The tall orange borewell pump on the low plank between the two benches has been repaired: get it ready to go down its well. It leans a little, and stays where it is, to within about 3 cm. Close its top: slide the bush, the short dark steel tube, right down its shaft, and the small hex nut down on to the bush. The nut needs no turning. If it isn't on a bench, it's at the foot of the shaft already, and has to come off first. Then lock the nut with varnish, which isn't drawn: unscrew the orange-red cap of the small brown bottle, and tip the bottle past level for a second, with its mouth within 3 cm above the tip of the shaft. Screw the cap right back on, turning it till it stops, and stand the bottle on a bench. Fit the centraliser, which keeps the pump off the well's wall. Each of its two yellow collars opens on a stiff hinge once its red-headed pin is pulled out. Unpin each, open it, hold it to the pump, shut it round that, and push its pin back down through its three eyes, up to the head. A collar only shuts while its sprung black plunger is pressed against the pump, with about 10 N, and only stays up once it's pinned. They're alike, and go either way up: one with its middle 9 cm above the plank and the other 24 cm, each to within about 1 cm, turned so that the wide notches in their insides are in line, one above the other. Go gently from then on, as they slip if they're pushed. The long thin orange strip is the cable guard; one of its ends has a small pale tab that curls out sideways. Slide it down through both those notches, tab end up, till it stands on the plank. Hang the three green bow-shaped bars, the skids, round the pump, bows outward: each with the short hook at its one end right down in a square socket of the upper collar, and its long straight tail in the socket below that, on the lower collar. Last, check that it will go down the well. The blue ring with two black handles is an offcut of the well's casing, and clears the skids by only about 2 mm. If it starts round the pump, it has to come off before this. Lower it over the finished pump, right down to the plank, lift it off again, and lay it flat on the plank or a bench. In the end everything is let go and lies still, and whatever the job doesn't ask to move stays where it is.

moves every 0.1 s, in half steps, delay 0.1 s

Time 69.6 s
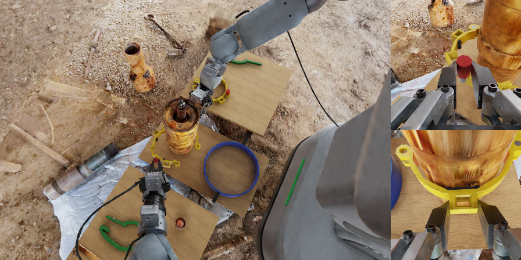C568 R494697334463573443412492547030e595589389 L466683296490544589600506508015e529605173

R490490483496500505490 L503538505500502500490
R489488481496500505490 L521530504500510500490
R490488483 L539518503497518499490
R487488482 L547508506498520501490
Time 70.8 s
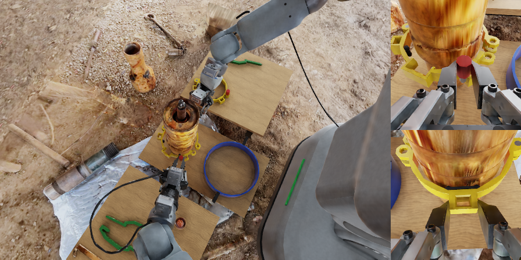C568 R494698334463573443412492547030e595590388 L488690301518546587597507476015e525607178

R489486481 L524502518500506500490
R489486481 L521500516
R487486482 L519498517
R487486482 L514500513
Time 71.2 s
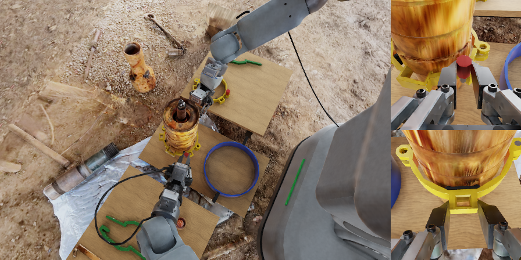C568 R494698334463573443412492547030e595590388 L492690304521547586596507472015e525608179

R489486481 L514502508500502500490
R489486481 L509496504
R488486479 L508488502e506502499
R488486479 L504476500e507498492
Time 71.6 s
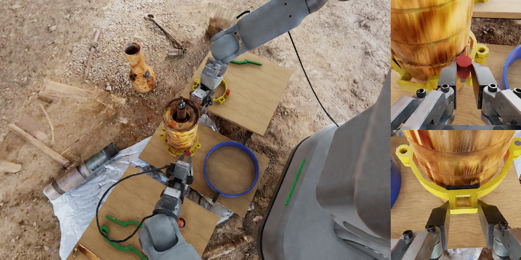C568 R494698334463573443412492547030e595590388 L492690305521547586596508472015e525608179

R488486479 L502468496
R488486479 L512472509
R488486479 L524482521
R486486480 L537492532
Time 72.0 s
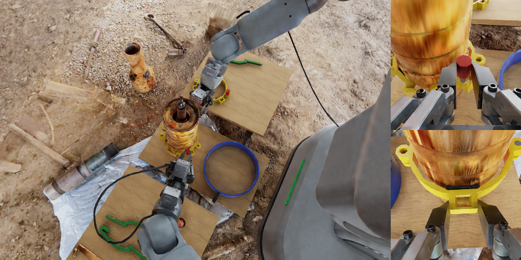C568 R494698334463573443412492547030e595590388 L494685305521547586596507472015e526607177

R486486480 L544498537
R488486479 L540502535
R488486479 L536504530
R488486479 L520506519
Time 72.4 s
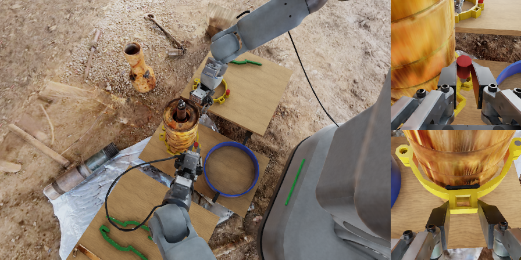C568 R494698334463573443412492547030e595590388 L500684311522547586596508472015e528609178

R488486479 L509508508
R488486479 L501506502
R488486479 L501504502
R486486480
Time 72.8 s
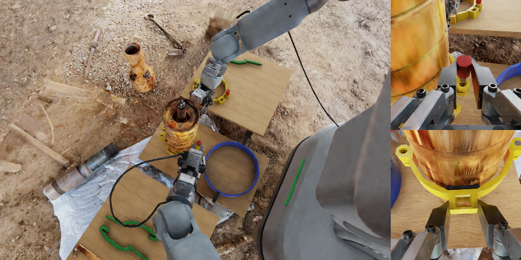C568 R494698334463573443412492547030e595590388 L502685313522547586596507472015e529610179

R486486480
R488486479
R488486479
R488486479
R488486479
R488486479 L501504502502500499490
R488486479 L502508503503500498490
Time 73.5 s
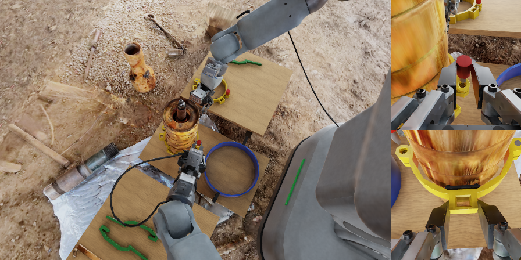C568 R494698334463573443412492547030e595590388 L502685313522546586596507472015e529610179

R486486480 L503510501
R486486480 L502510499
R488486479 L500510500
R488486479 L500514500
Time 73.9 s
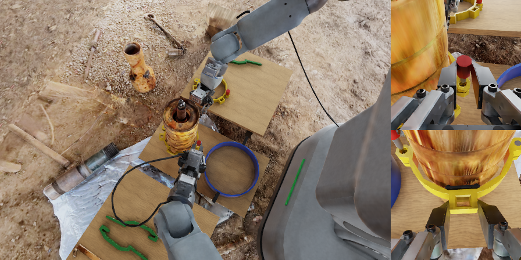C568 R494698334463573443412492547030e595590388 L502687313522545587596507472015e529611181

R488486479 L502510499
R488486479 L502510499
R488486479 L500512500
R488486479 L502510499
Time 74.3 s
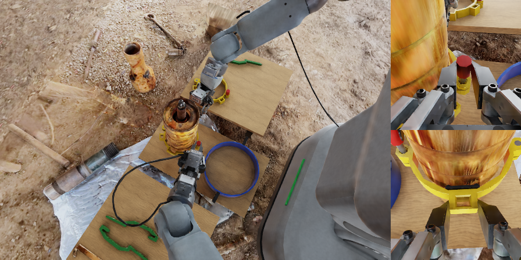C568 R494698334463573443412492547030e595590388 L502689314522545587596507472015e529612182

R488486479 L502510499
R486486480 L500512500
R486486480 L502510499
R488486479 L502510499
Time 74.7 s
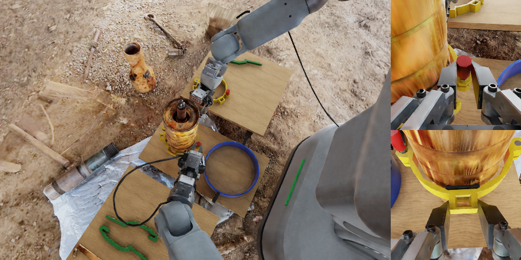C568 R494698334463573443412492547030e595590388 L502691314522545587596507472015e529613183

R488486479 L502512499
R488486479 L502510499
R488486479 L502508499
R488486479 L502506499
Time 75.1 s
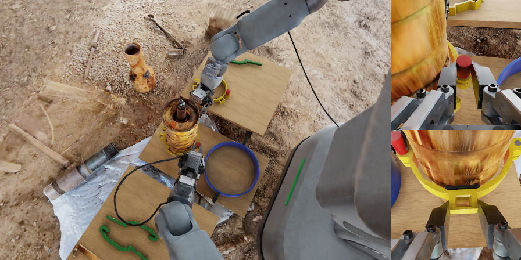C568 R494698335463573443412492547030e595590388 L502693314522545587596507472015e529613184

R487486477 L502504499
R487486477496498505490 L502504499
R487484477496498505490 L502504499
R487484477
R487484477
R487484477
R487484477
R487484477
R487484477
R489486481
R490488483498498504490
R493492488
R496494493498500501490
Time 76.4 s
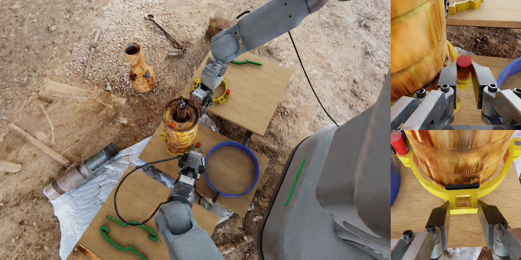C568 R494698335462573443412492547030e595590388 L502693314522545587596507472015e529613184

R497494495 L499500498500500500514
R498496497 L499500498500500500511
R497496495500500500521 L499498498500500500508
R497494495500500500521 L498496501
R497494495500500500518 L498488492
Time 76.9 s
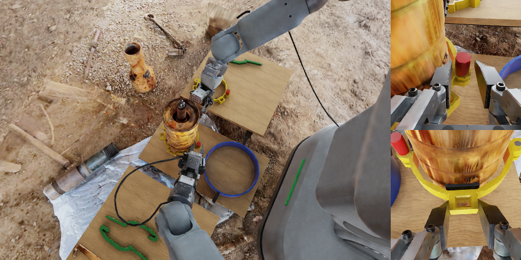C568 R494698335462573443412492547038e595590389 L502694314522545586596507472025e529613184

R498500501500500500505 L496480481
R504488511 L495464459
R512478521 L495450443
R524452542 L498444436
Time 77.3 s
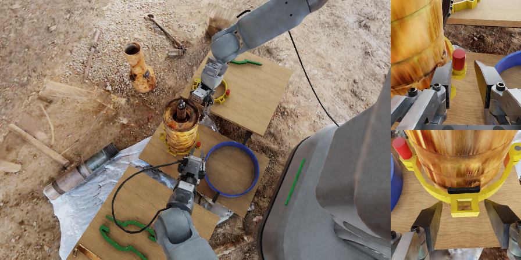C568 R495696335463573443412492547049e597588390 L502690307522546586596506472025e529610178

R533430555 L503440441
R541438580 L505452456
R547456591500498500500 L504466470
R550484605501500497500 L503480489
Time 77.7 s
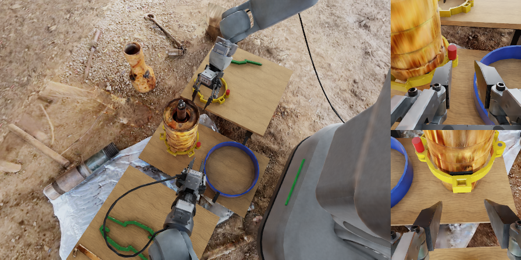C568 R503685347463573442412492547049e605581395 L502681296522546586596506472025e530601167

R547500611500500496500e530492504 L499488498
R550508616e522500499 L498490504
R548510617500502496500 L497492502
R552512620501502493500 L498496501
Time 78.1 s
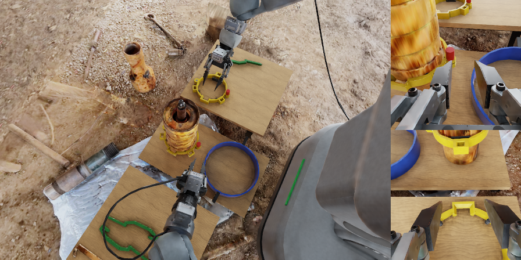C568 R513684368466573440411495545049e611578396 L503680295523545586596507472025e530600166

R549510619
R548508620501502497500
R551510618500502496500
R535526590501502495500
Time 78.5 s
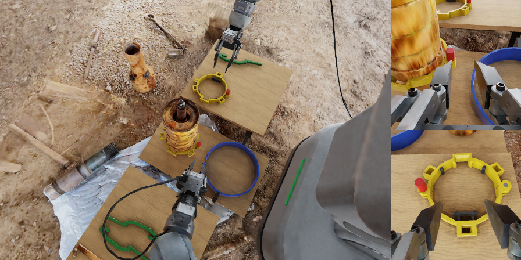C568 R524686390469573439410498544049e609578396 L503680295522545586596507472025e530600166

R521540562501502495500
R503536517e468534479
R493530499e488524486
R494514494
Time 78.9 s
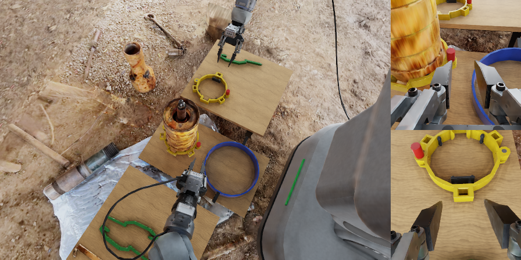C568 R527692399471574439410500543049e601583393 L502679295522545586596507472025e530600166

R499506498
R502502503
hold
hold
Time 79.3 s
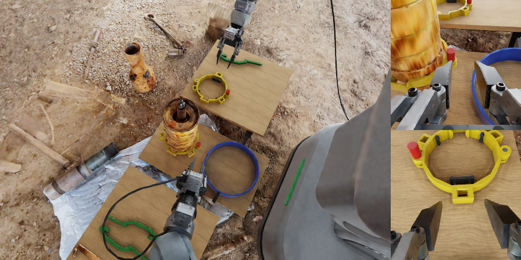C568 R527693398471574439410501544049e600585392 L502679295522545586596507472025e530600166

hold
R499504498
R497510495
R494518490
R491522484
R493526483
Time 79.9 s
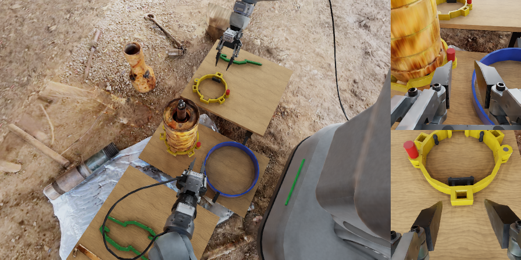C568 R526695397470574440410500544049e599586392 L502679295522545586596507472025e530600166

R496526484502500499500
R497524486e496510493
R496522484
R493516488
